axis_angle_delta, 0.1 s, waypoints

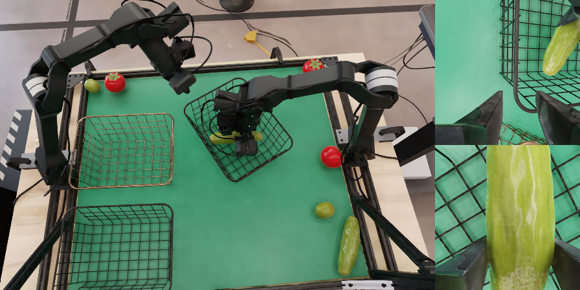R 74 -102 53, -1 14 -99, 100 -4 -1, 43. L 184 57 175, -23 -38 -90, -80 -44 39, 25. Camera -278 -10 867, 37 -2 -93, -8 -100 -1

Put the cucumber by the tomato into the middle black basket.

right position: 0.0 0.0 -2.1; rotation: 0.56 0.74 0.37 0.3; gripper: 0.0
left position: 0.0 0.0 0.1; gripper: 2.4
